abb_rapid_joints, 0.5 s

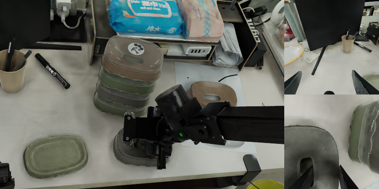R joints 37 103 57 -12 5 -51, 344 -59 26, 45 25 -86, 89 -12 43, 41. L joints 1 2 1 -5 -6 2, 244 328 142, 98 12 -13, 12 -99 -4, 88. Camera -105 192 772, 59 -27 -76, -17 -96 21
T_ROB_R: MoveAbsJ [36.7,103.3,57.2,-11.6,4.8,-50.5], vmax, fine, tool0;
T_ROB_R: g_MoveTo 40.6;
T_ROB_L: MoveAbsJ [0.7,1.5,0.9,-4.8,-6.2,2.3], vmax, fine, tool0;
T_ROB_L: g_MoveTo 87.8;

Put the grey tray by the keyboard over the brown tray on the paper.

T_ROB_R: MoveAbsJ [35.6,98.9,59.9,-18.6,4.2,-51.5], vmax, fine, tool0;
T_ROB_R: g_MoveTo 25.8;
